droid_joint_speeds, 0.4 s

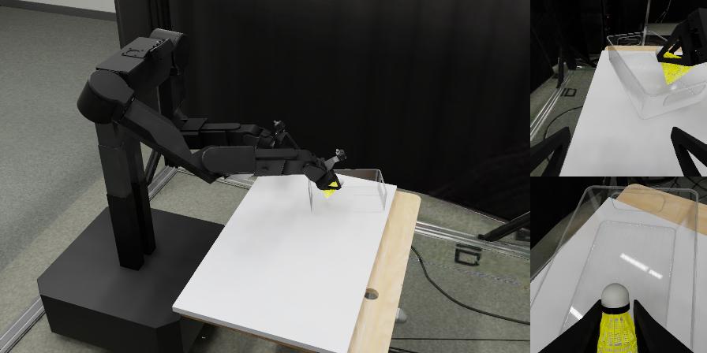R joints -56 -10 59 -34 -51 -2 34, 633 138 80, 53 49 -70, 57 -81 -14, 30. L joints -3 -4 2 105 4 1 -32, 449 234 94, 94 3 -35, 3 -100 1, 99. Camera 955 -1466 1218, -28 78 -56, 94 34 0

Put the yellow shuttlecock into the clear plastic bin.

[-0.02, -0.01, 0.28, 0.06, -0.27, -0.20, -0.13, 0.72, 0.00, 0.00, 0.00, 0.00, 0.00, 0.00, 0.00, 0.01]
